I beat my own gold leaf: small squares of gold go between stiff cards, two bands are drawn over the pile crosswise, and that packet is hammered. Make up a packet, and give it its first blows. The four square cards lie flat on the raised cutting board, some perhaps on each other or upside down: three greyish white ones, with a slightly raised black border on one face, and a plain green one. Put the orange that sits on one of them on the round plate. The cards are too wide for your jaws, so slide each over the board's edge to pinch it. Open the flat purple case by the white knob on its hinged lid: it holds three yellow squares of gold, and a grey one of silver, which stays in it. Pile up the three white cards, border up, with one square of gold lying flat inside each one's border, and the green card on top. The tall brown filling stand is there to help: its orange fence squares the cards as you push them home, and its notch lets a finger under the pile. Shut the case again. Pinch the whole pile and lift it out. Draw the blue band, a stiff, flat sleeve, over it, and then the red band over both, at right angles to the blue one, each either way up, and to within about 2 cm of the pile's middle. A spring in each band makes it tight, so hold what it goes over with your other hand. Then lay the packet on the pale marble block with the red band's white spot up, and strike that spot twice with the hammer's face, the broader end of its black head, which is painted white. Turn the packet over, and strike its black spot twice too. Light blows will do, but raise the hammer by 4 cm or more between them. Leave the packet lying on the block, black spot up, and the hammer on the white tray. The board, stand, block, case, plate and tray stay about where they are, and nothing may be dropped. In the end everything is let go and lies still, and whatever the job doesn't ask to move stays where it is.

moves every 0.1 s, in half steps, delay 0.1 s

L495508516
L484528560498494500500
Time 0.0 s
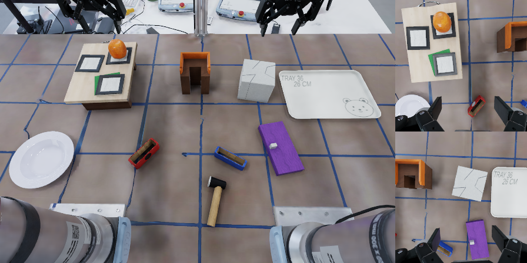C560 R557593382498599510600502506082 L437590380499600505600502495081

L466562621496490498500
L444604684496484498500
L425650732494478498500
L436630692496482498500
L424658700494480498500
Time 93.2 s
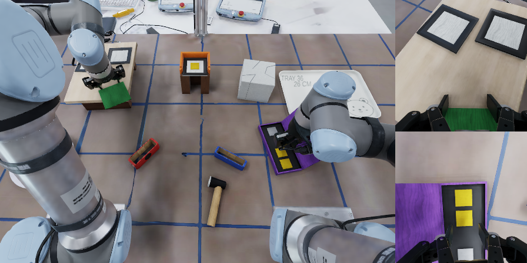C560 R578665329500600500402500482044 L414653393478589541589500546062

L506498490500506498500
L504494494
L502490498
L500480500
L500470502
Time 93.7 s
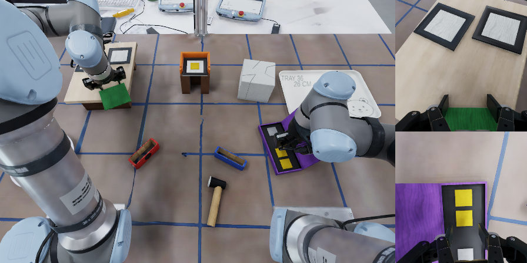C560 R578665329500600500402500482044 L415652392480589541590500543062

L500462498
L502458494
L504458488
L506456486
L509458484
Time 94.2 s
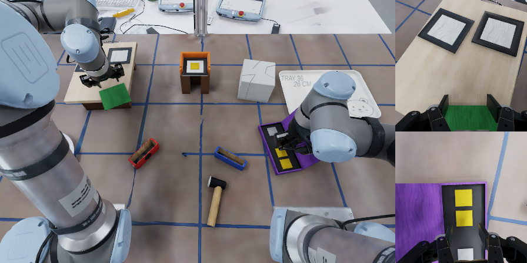C560 R578665329500600500402500482044 L415648391481589541590500543062

L511458484
L508464486
L506470488
L504478492
L502486496
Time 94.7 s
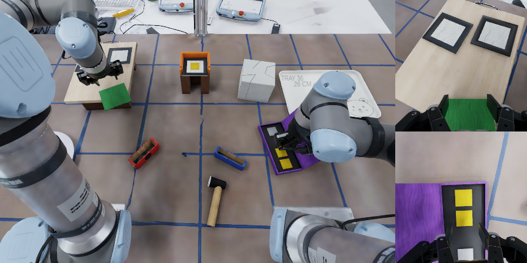C560 R578665329500600500402500482044 L416643389481589541590500543062

L502490498
L502494500
L502496500
hold
hold
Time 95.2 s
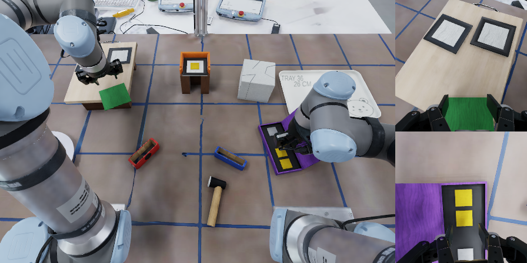C560 R578665329500600500402500482044 L417641388481589542590500543062

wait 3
L496500514500504500500
L484500548498512500500
L465500595496524500500
L439504642494536500500
L414506681494548498500
L389510705496558498500
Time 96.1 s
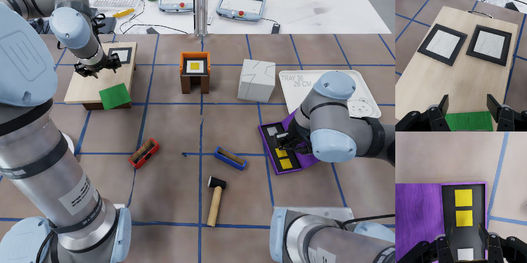C560 R578665329500600500402500482044 L413640398484589542594500535062

L371516708500562498500
L364520692504560500500
L371522662506554500500
L396520619506542500500
L428516576504528500500
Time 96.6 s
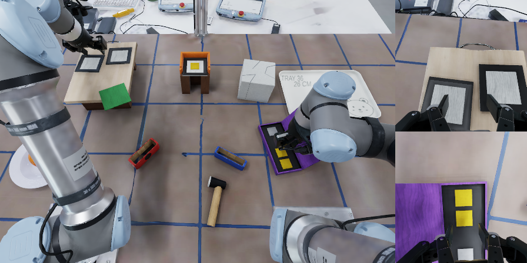C560 R578665329500600500402500482044 L396642427498589545600500506062

L457512543502516500500
L477508521500508500500
L488506510
L494506504
L496506500
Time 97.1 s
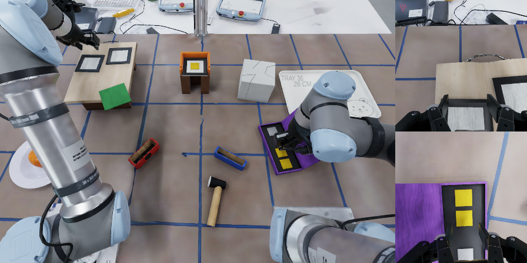C560 R578665329500600500402500482044 L389643435502588547600500496062

L498506500
L498504500
hold
hold
hold
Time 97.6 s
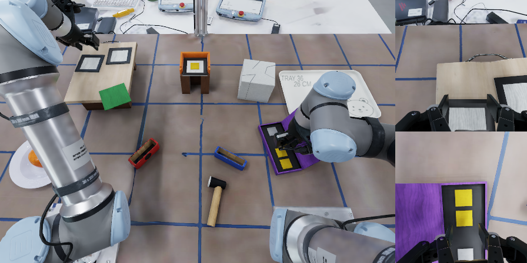C560 R578665329500600500402500482044 L388644435502589546600500496062

hold
L502502500
L502504502
L502512506
L502518510
L502518510
L502518514
L502518514
L502518514
L502516512
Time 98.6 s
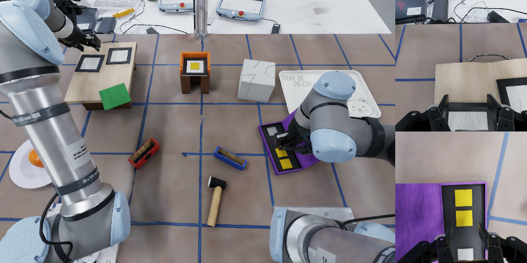C560 R578665329500600500402500482044 L388647436502589546600499496062

L502516510
L504516510
L504514510
L504514510
L502512508
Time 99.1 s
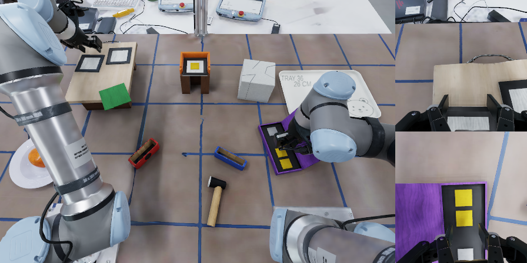C560 R578665329500600500402500482044 L389649438502589546600499496062

L502512506
L502510506
L502510504
L502510504
L502508504
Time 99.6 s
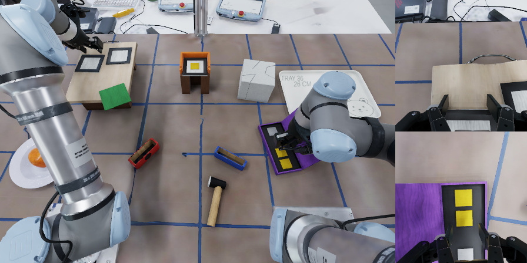C560 R578665329500600500402500482044 L389651439502589546600500496062

L502508502
L502508502
L502508500
L502506500
L502506498
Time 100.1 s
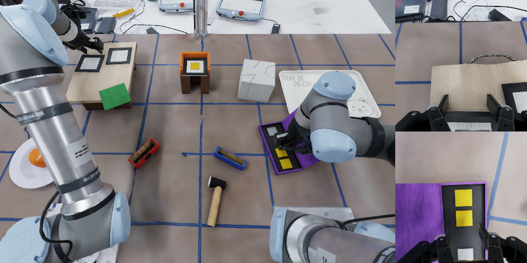C560 R578665329500600500402500482044 L389652439502589546600500496062

L502504496
L502502494
L500502492
L500498492
L500496492
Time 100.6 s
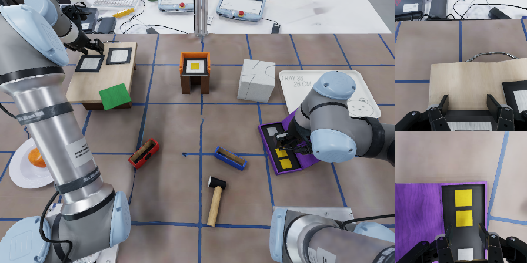C560 R578665329500600500402500482044 L389653439502589546600499496062

L500496494
L498496496
L498496496
L498496498
L498496498
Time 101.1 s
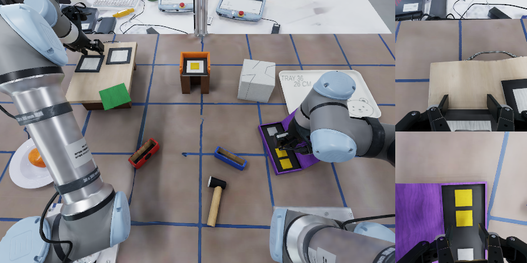C560 R578665329500600500402500482044 L389653438502589546600499496062

L498496498
L500496500
L500496500
hold
hold
hold
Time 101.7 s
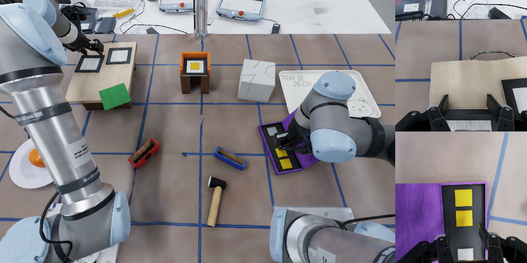C560 R578665329500600500402500482044 L389652438502589546600500496062

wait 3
L500500498
L502500494500504500500
L502500490500508500500
L503500484500514500500
L503500478500518500500
L503500470500524500500
L503500464500530500500
L501500460500534500500
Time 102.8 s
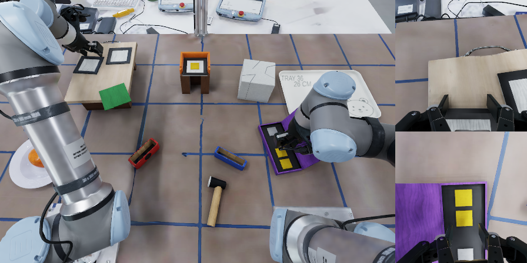C560 R578665329500600500402500482044 L389652435506589546599500489062

L501500458500536500500
L499500456500536500500
L497500456500534498500
L493500456500526498500
L491500456500520498500
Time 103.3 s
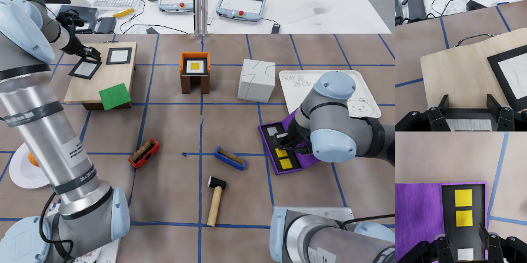C560 R578665329500600500402500482044 L389652429514589544596500471062

L487500458500512500500
L485500458500506500500
L485500460
L483500459
L483500459500494500500
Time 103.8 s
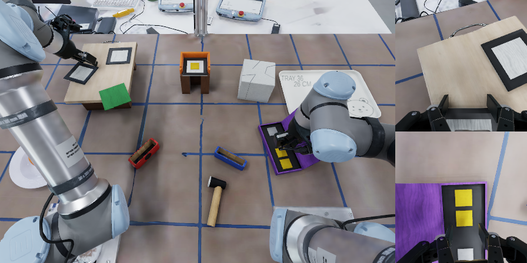C560 R578665329500600500402500482044 L388652422517589543594499465062

L481500459500488500500
L479500461500480500500
L477500461500472500500
L477500461500468500500
L477500459500464500500
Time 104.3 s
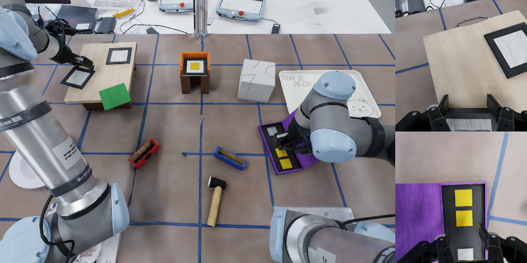C560 R578665329500600500402500482044 L385652417514589544596500471062

L479502459500462500500
L481502457500462500500
L483502457500462500500
L483500457500462500500
L485500458500462500500
